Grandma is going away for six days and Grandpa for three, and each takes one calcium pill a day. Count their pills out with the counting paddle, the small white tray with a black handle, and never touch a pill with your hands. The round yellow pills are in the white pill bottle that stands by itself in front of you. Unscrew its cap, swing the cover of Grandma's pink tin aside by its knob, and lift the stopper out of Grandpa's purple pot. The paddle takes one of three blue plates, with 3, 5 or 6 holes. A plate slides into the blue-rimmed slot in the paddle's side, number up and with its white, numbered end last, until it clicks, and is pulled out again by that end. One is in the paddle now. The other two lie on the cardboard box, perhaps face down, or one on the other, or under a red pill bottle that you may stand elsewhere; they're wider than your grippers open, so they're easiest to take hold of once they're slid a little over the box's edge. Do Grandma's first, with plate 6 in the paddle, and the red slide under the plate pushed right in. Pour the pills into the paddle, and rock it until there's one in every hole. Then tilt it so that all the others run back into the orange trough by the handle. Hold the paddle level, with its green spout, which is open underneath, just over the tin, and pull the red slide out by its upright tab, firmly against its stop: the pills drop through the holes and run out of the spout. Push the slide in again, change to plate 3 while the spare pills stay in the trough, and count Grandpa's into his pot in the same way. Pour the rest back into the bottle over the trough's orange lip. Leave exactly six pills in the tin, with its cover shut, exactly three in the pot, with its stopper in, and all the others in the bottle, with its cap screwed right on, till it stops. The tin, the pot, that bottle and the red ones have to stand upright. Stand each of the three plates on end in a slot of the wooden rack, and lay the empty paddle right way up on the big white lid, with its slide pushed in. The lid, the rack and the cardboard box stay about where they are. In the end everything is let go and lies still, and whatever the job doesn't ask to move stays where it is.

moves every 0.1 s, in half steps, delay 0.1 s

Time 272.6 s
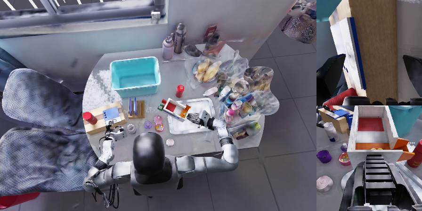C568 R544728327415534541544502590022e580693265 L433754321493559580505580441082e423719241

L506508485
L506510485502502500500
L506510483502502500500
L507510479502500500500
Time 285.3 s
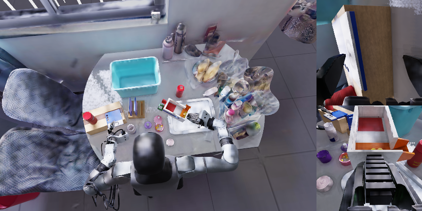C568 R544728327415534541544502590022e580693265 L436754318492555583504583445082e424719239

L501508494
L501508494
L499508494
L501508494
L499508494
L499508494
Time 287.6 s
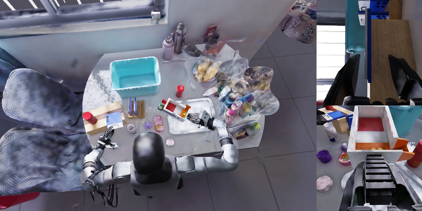C568 R544728327415534541544502590022e580693265 L433750317543505590498600495039e422717243

L500484518509500496500
L499484514509500498500
L496486507508498500500
L496484507509498498464
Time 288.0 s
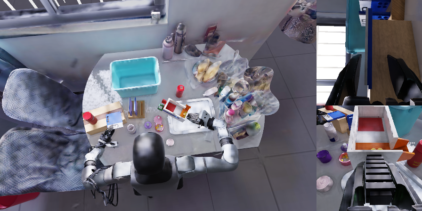C568 R544728327415534541544502590022e580693265 L434750318543504590499600496036e422718245

L496482507509498498464
L494486507506498499478
L493502504500498502493
L493500502500498502493
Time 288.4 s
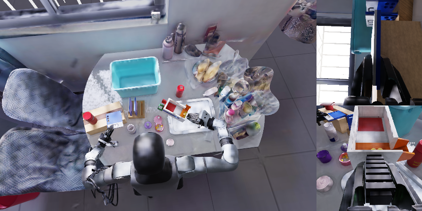C568 R544728327415534541544502590022e580693265 L434747319543499590501600501008e422719245

L493500502500498502493
L493500502
L493500502
L493500502
L493500502
L494500501
L494500501
L493500502
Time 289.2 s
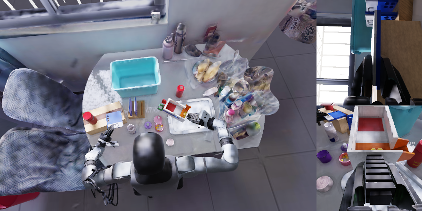C568 R544728327415534541544502590022e580693265 L434747319544499590500600501008e422719245

L493500502
R489500502502498500490 L499492496
R480500505502496500490 L504482491500502500493
R470500505500492500490 L509472488
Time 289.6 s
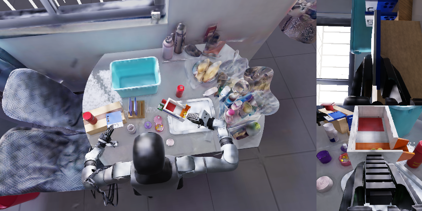C568 R543727328415534541543501590022e580693266 L435747319543500590500600500008e422718244

R470504505496490499490 L510464492502504499493
R470506503496490499490 L510458492507504498493
R471508501496490499490 L509452496509504498493
R471508501497492497490 L509446498513502497493
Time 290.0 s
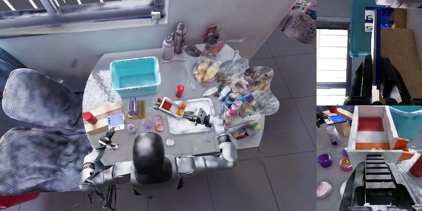C568 R538726330413533536539501592022e579695268 L437746315546505588499600495008e421714241

R477506501497494497490 L505448505514500495493
R479504501498494500490 L511456507515502496493
R477504503498492500490 L517464504513504497493
R472502504500490500490 L523468499513506497493
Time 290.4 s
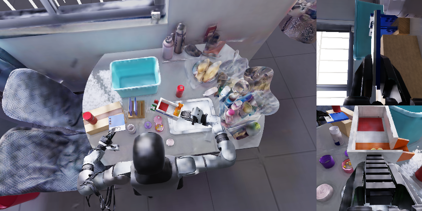C568 R534726330412533532535502594022e579696270 L440742313549504587500600496008e421711239

R472504504499490498490 L528470496511508498493
R472506504499492498490 L527470498513510499493
R470504503499492498490 L529470499513510499493
R471504501498490500490 L528472496513508499493
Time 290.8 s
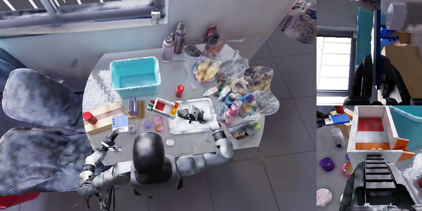C568 R529726331410533528530501595022e578699273 L445740311553503584500600497008e421711238

R473502502498492500490 L525472498511508498493
R484502500 L525472498511508498493
R494504499 L527476498511508498493
R494502499 L530476497511508498493
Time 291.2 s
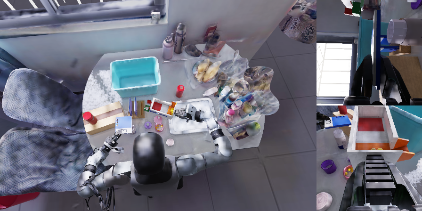C568 R526726332409533525527502596022e577700275 L450739310558502581499600498008e421710237

R496500499 L530478497510508500493
L530480495508508500493
L532480497508508500493
L532480497509508498493
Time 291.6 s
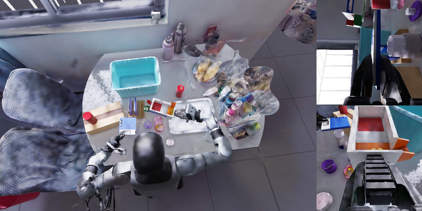C568 R526726332409534525527503596022e577700275 L456738308563503578497600499008e421710236

L528482496509506498493
L528482496509508498493
L530480497509508498493
L534482496508508500493
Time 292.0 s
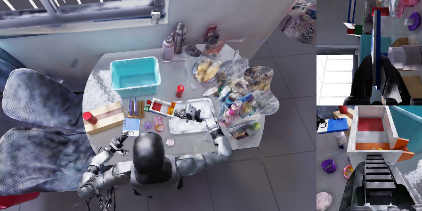C568 R526726332409534525527502596022e577700275 L461738306566503575496600499008e421711236

L534480496508508500493
L534480496508508500493
L534480496506510499493
L533480498507510498493
